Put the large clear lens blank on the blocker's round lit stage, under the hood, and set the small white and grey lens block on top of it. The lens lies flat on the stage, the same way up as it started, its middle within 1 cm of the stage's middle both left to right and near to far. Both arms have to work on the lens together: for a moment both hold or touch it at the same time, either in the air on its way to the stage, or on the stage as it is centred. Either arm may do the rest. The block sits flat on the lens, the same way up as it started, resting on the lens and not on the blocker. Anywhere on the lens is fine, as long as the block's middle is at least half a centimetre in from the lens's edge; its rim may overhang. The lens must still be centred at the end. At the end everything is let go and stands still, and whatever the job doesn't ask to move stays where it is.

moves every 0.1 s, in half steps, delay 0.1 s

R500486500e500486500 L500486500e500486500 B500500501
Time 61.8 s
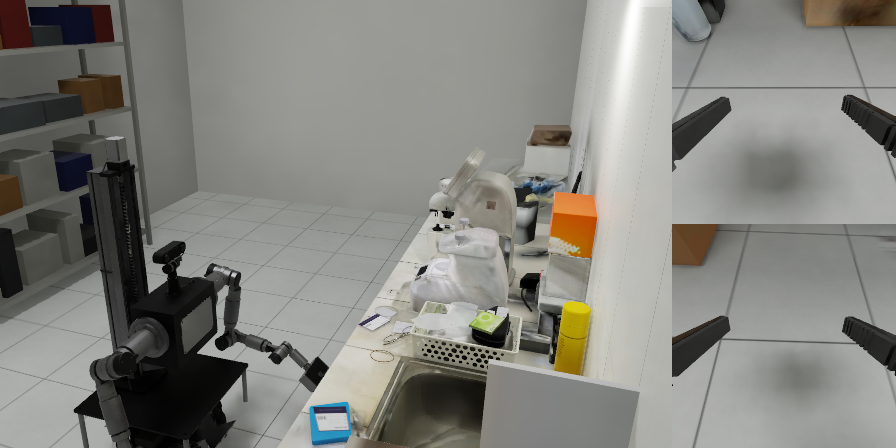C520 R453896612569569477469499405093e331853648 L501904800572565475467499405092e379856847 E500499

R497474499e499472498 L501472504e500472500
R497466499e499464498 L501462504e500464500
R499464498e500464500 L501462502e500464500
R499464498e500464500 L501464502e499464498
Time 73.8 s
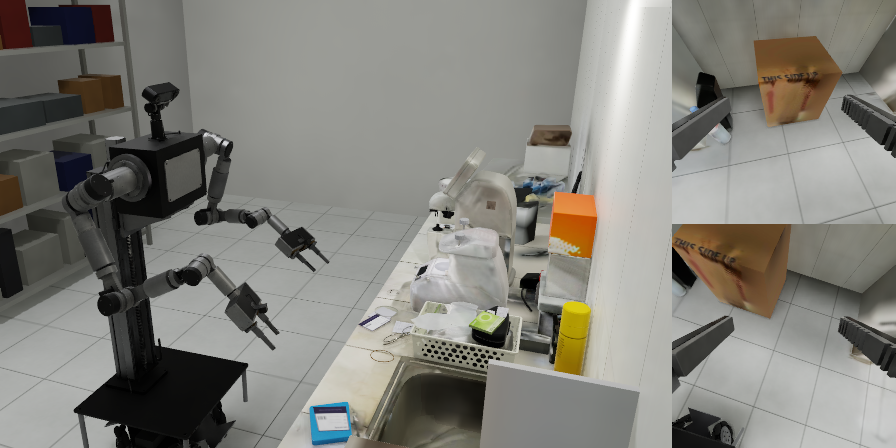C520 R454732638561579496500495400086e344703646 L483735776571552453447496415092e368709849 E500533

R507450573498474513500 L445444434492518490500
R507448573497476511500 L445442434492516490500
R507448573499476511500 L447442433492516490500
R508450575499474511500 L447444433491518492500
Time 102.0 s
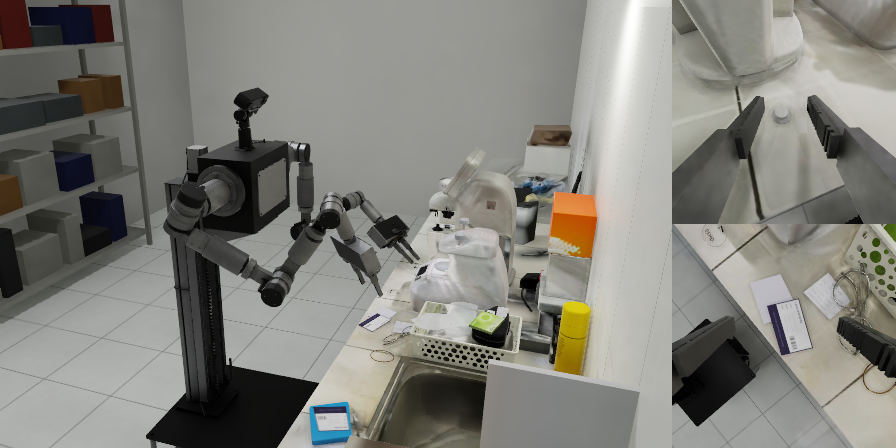C520 R525692638535591522552501414084e461679627 L570713736564559450438500422036e474708809 E500533

hold
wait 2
L502502499
L504506499
L504508501
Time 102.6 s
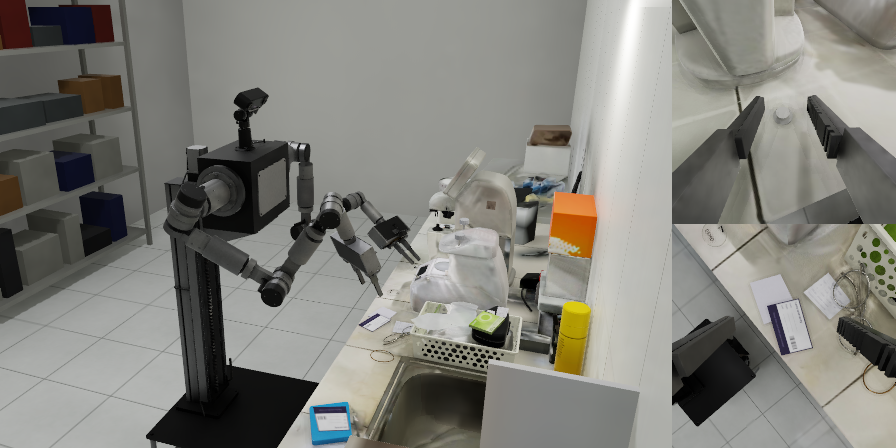C520 R525692638535591522552501414084e461679627 L571713736564558450438500422036e473708809 E500533

L503504501
L502504499497500499500
L504506499
L504508499
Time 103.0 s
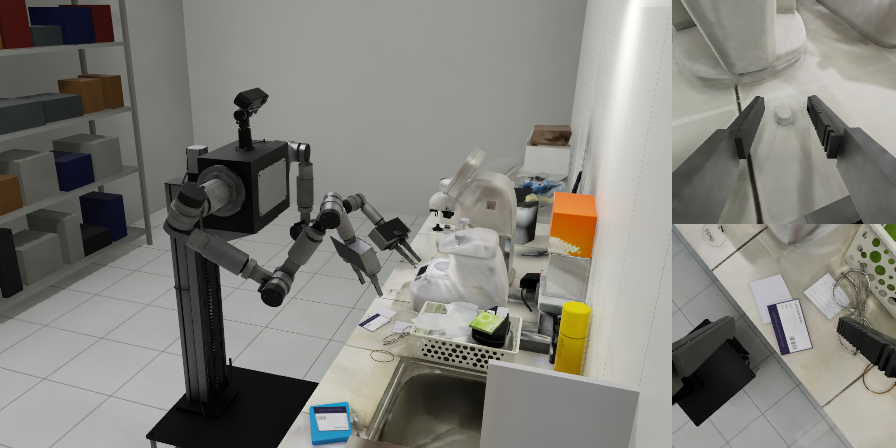C520 R525692638535591522552501414084e461679627 L571715736564557449438499422036e473708810 E500533

L504504499
L502504499
L502506499
L502506499
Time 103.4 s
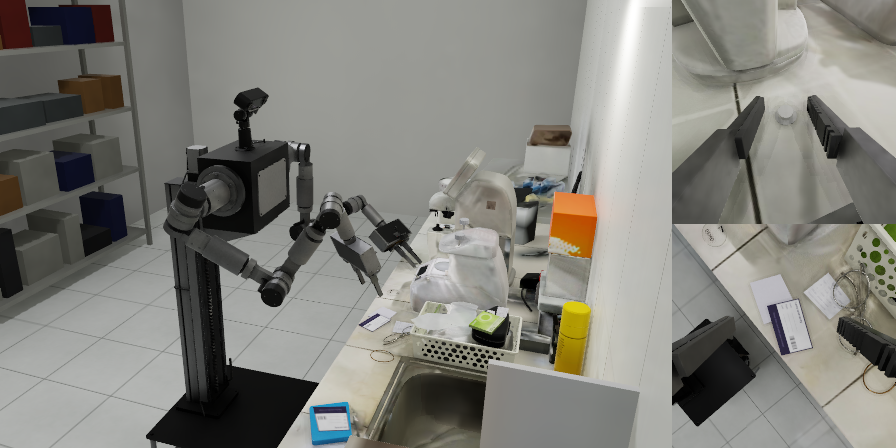C520 R525692638535591522552501414084e461679627 L572716736564557449438499422036e472708810 E500533

L500506500
L500508500
L500506500
L500502500500498500495
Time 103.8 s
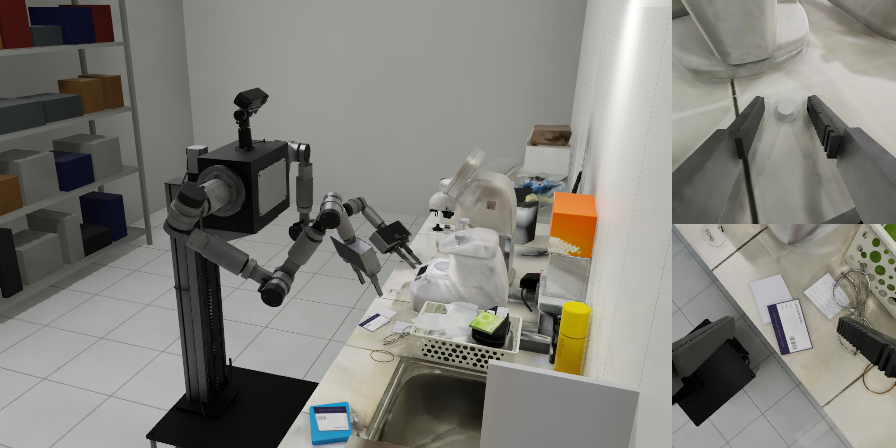C520 R525692638535591522552501414084e461679627 L572718736564557449438499422036e472708810 E500533

L500500500500500500495
L500500500500500500489
L500500500500500500489
L500500500500500500489
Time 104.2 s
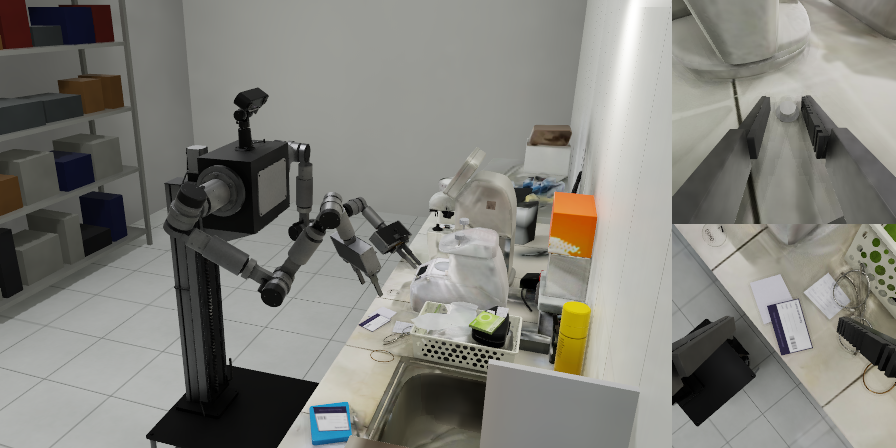C520 R525692638535591522552501414084e461679627 L572718736564557449438500421026e471708810 E500533

L500500500500500500489
L500500500500500500491
L500500500500500500493
L500498500500500500493
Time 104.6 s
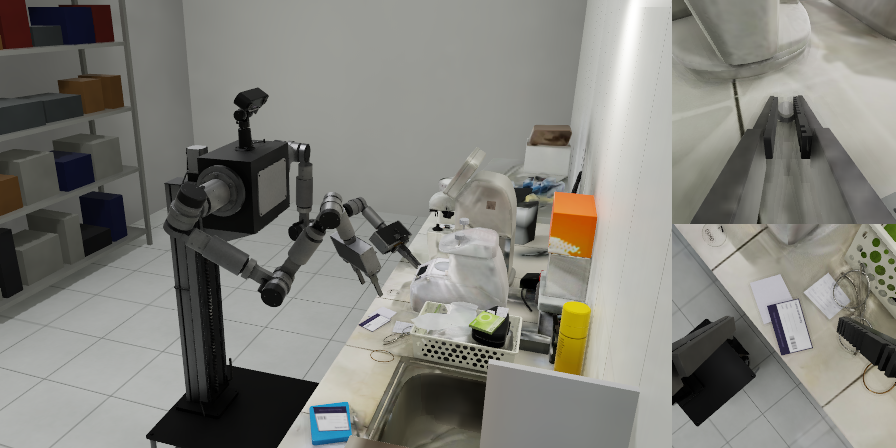C520 R525692638535591522552501414084e461679627 L572718736565557449438500421013e471708810 E500533

L498484501500500500495
L496470499500500500505
L491450497
L488436495
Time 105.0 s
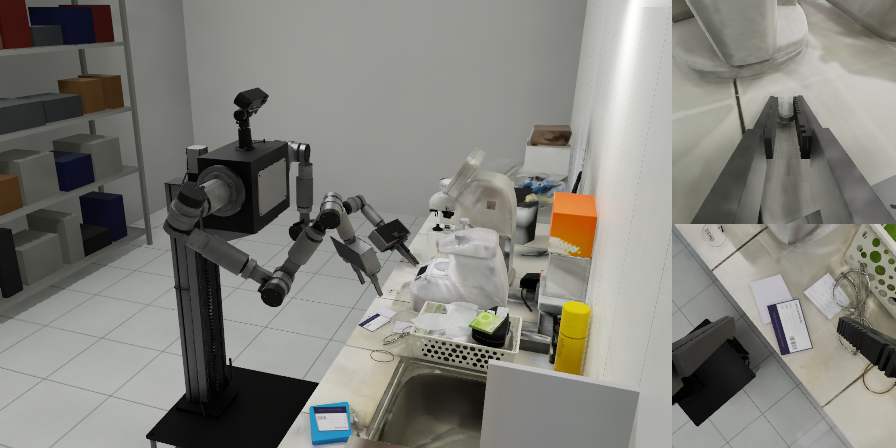C520 R525692638535591522552501414084e461679627 L571715737564558449438500422013e473708809 E500533

L488432477
L486432456
L485438429
L486446412
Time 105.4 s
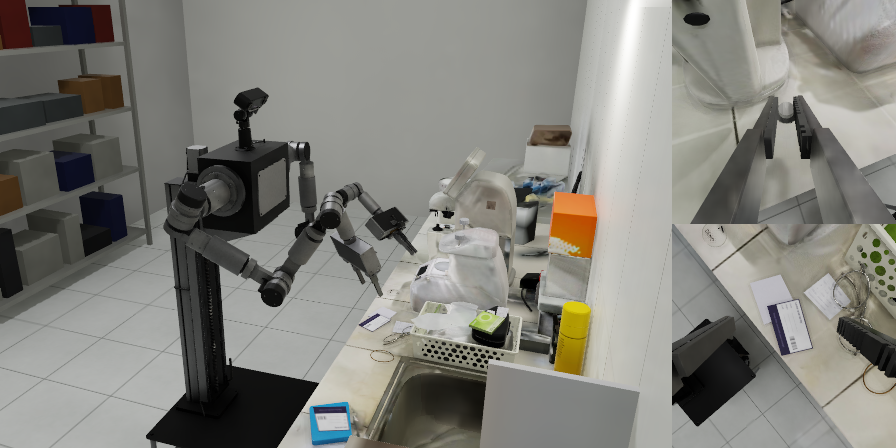C520 R525692639535591522552501414084e461679627 L568701730564558450438500421013e480706800 E500533

L484450406
L484450406
L484450406
L484450406
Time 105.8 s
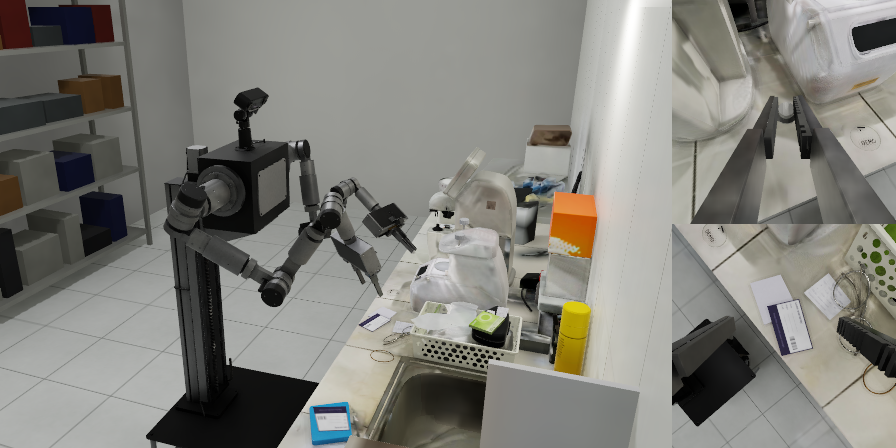C520 R525692639535591522552501414084e461679627 L564692711564558450438500421013e485701782 E500533

L486450406500500500500
L489450407
L505462418
L519474429
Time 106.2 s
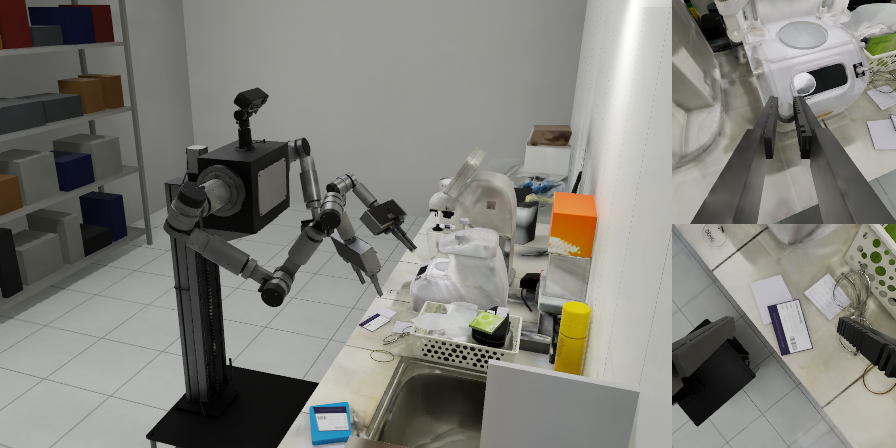C520 R525692639535591522552501414084e461679627 L562683691564559450438500421013e489693766 E500533

L534488443
L543494450
L551500456
L553500455
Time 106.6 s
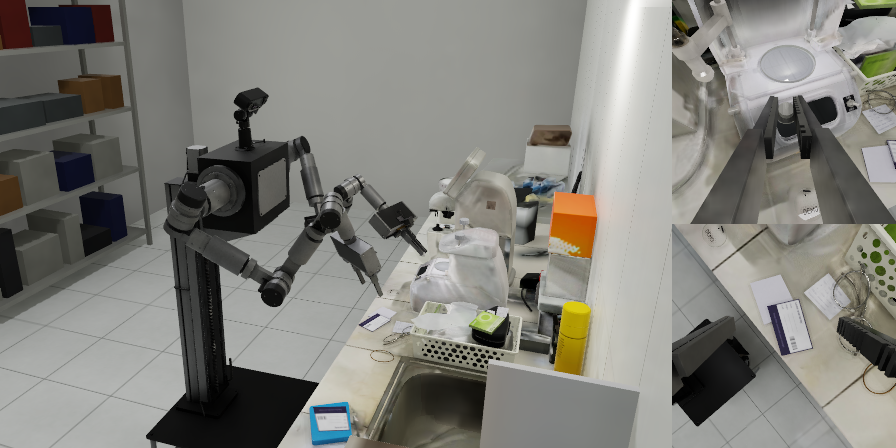C520 R525692639535591522552501414084e461679627 L570681680564559450438500421013e493686760 E500533

L550500461
L545498464e538464494
L536498469e535468497
L532498477
